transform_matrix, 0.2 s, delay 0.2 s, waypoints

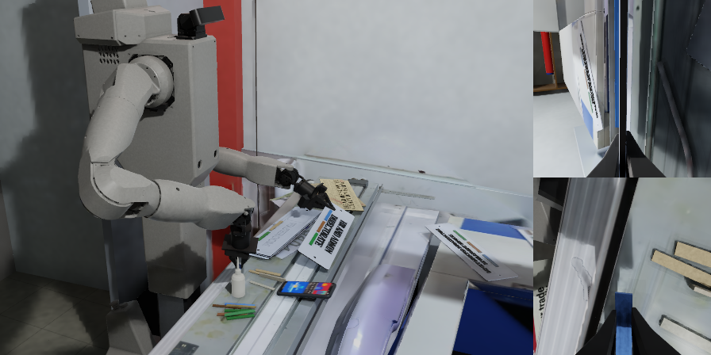R 317 -168 49, -15 24 -96, 96 27 -8, 12. L 481 329 59, 88 -16 -45, -45 -1 -89, 4. Camera 936 -1583 896, -33 88 -34, 94 35 0
right matrix: -0.235 0.960 -0.151 0.317 0.934 0.267 0.239 -0.168 0.270 -0.085 -0.959 0.049; gripper: 0.012
left matrix: -0.140 -0.454 0.880 0.481 -0.987 -0.005 -0.160 0.329 0.077 -0.891 -0.448 0.059; gripper: 0.004

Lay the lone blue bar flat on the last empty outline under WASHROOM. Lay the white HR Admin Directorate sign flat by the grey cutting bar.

right matrix: -0.234 0.959 -0.157 0.317 0.933 0.267 0.241 -0.168 0.273 -0.090 -0.958 0.048; gripper: 0.000
left matrix: -0.132 -0.452 0.882 0.479 -0.989 -0.002 -0.149 0.331 0.070 -0.892 -0.447 0.050; gripper: 0.000
